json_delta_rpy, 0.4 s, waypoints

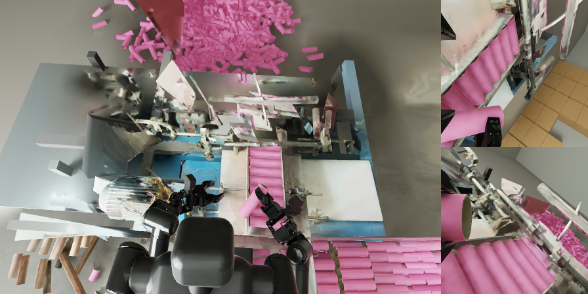R 346 -217 445, 81 38 -44, -8 -67 -74, 48. L 341 -20 464, 46 -81 -36, -70 -58 41, 76. Camera 80 -42 1576, 39 2 -92, 7 -100 1

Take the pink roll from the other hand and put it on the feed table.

{"right": {"position": {"x": 36.2, "y": 59.4, "z": 4.4}, "rotation": {"roll": -1.8, "pitch": -3.7, "yaw": 7.4}, "grip": 0.33}, "left": {"position": {"x": -32.5, "y": -57.4, "z": -15.4}, "rotation": {"roll": -1.9, "pitch": 6.8, "yaw": 0.4}, "grip": 0.70}}
